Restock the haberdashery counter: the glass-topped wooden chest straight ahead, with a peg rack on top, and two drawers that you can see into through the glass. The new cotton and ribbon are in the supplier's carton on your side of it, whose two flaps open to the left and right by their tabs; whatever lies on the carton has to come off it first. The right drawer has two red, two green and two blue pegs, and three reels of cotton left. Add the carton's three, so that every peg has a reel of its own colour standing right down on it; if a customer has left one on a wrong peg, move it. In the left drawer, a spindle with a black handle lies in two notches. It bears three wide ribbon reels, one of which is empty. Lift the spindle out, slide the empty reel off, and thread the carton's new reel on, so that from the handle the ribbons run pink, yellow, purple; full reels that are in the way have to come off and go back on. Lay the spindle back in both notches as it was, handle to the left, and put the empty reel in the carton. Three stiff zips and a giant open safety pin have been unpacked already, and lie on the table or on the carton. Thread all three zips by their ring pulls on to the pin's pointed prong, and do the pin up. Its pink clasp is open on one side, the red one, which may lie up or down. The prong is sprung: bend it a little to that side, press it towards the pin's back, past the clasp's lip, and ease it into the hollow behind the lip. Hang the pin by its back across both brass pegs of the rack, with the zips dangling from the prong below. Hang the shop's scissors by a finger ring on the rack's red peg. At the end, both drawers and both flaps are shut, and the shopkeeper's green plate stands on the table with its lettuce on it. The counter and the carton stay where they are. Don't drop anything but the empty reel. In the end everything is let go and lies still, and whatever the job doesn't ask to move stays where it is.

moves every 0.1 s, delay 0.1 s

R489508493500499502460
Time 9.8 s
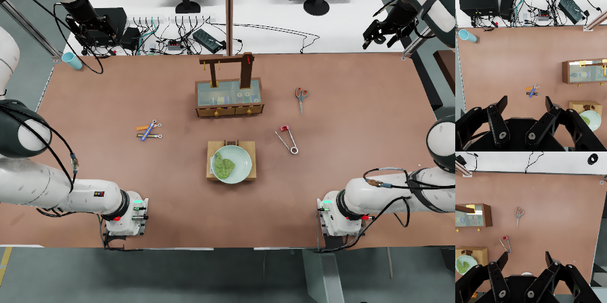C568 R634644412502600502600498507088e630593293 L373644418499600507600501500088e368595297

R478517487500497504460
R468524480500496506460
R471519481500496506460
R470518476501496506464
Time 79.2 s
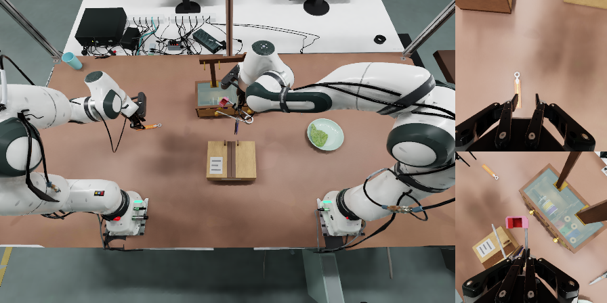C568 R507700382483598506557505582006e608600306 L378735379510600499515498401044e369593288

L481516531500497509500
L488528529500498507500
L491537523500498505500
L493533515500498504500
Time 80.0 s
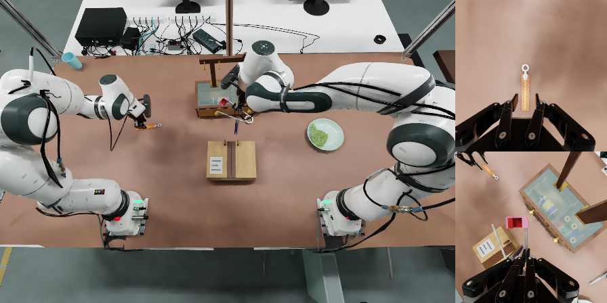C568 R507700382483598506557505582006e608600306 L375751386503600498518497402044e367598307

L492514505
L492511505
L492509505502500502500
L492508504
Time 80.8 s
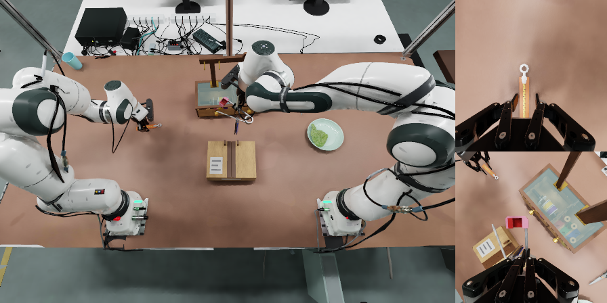C568 R507700382483598506557505582006e608600306 L375758386503600498518497402044e366601313

L492502504502499502500
L493501504
L493501504
L493500504
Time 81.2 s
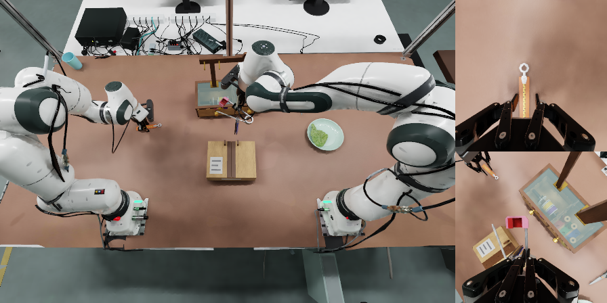C568 R507700382483598506557505582006e608600306 L375759386503600498518498402044e366602315

L493499504
L493499503
L493499503
L493499503
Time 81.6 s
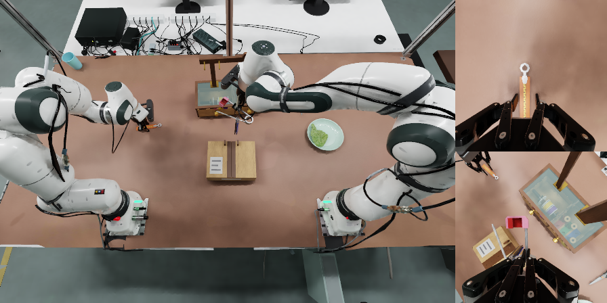C568 R507700382483598506557505582006e608600306 L374759387503600499518498402044e366602315

L495499502
L497499501
hold
hold
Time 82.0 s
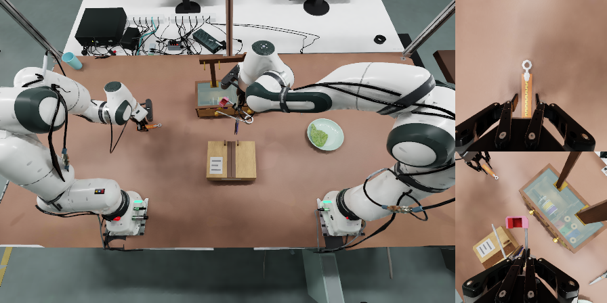C568 R507700382483598506557505582006e608600306 L373759387502600500519499402044e366602315

hold
L501500499500501500460
L501500499500501500460
L501500499500500500460
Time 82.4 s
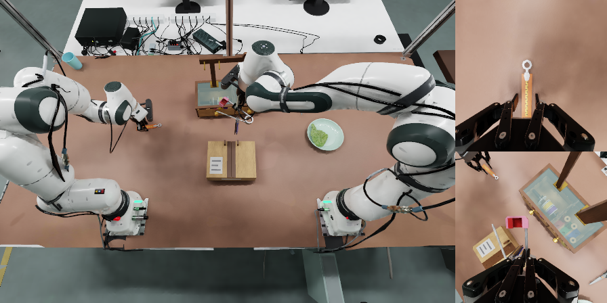C568 R507700382483598506557505582006e608600306 L373759388501600500519500402026e366602315

L501500498499500500474
L501498497499500500477
L501498497499500500477
L502480497499500500477
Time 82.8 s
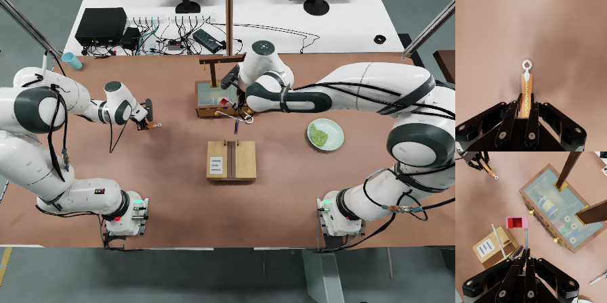C568 R507700382483598506557505582006e608600306 L373759388501600500519500402023e366601313

L503462497
L515453496500502495490
L526449495501504490490
L538455491502507485490
L544464488502509482490
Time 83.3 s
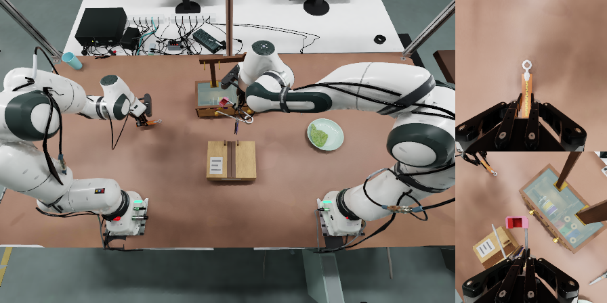C568 R507700382483598506557505582006e608600306 L377749390506600501517500402023e367599308

L535476485501507486490
L536479484501507485490
L539479485500508484490
L537479486501508484490
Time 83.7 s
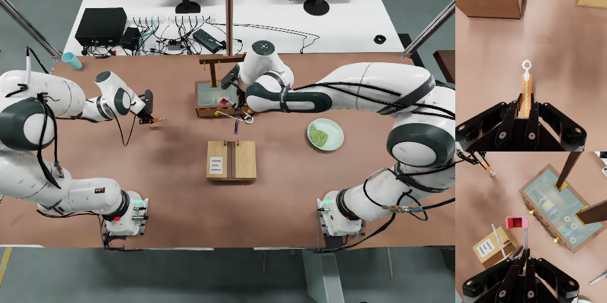C568 R507700382483598506557505582006e608600306 L388743389521598502511499401023e368597302

L541476488501508483490
L545473490501508482490
L543474492501508482490
L547472494501508481490
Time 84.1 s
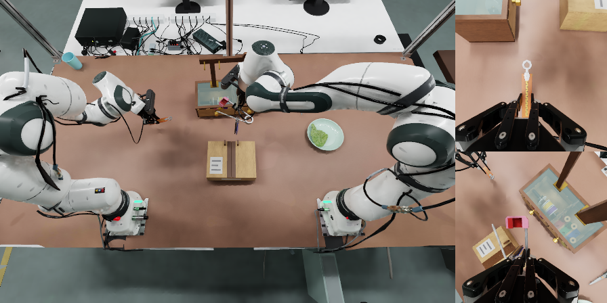C568 R507700382483598506557505582006e608600306 L400738386537593499503498400023e369596300

L550472495501508480490
L547473495501508481490
L550472495501508480490
L552472496501508479490
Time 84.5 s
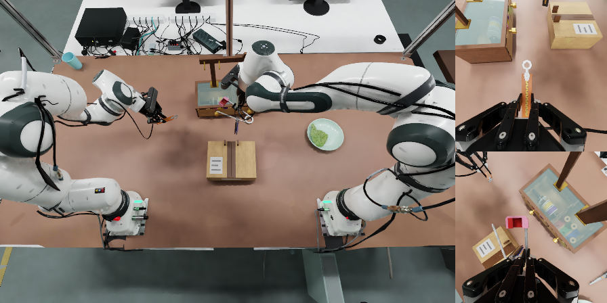C568 R507700382483598506557505582006e608600306 L411733385551586496496497400023e370596299

L549474497501507480490
L551474497500508480490
L554475498499508479490
L551477500499507480490
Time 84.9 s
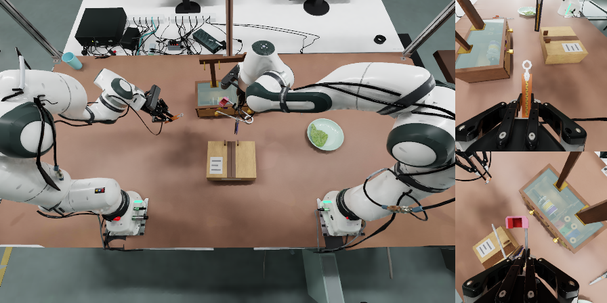C568 R507700382483598506557505582006e608600306 L421727384562578491490497401023e370596300

L553478501499507479490
L555478501499508478490
L552479501499507479490
L554477502499507478490
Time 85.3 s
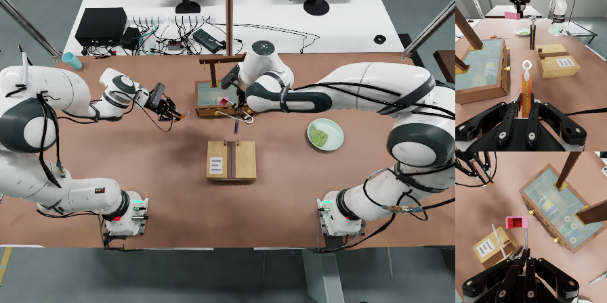C568 R507700382483598506557505582006e608600306 L433722382573567485482497402023e370597304

L556476502498507477490
L552476502498507479490
L554476503498506479490
L556476503498506479490
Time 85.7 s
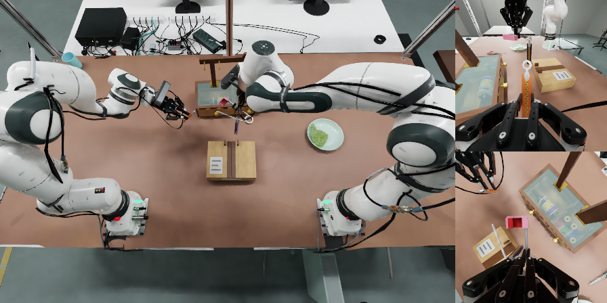C568 R507700382483598506557505582006e608600306 L445718381581553477475496403023e370600310

L551478502498505480490
L550483500499504484490
L546488498500502487490
L543490497501501490490
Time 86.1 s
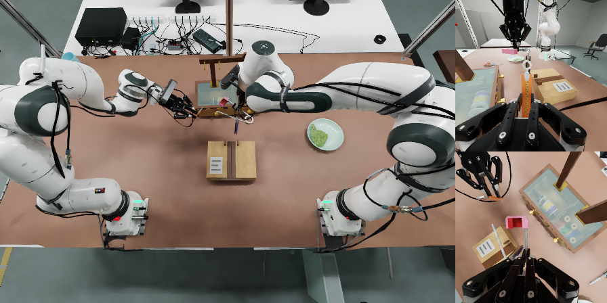C568 R507700382483598506557505582006e608600306 L456714381586542471469496405023e370603316

L538490496501500491490
L533491498502500493490
L529492500503499494490
L526493501503498495490
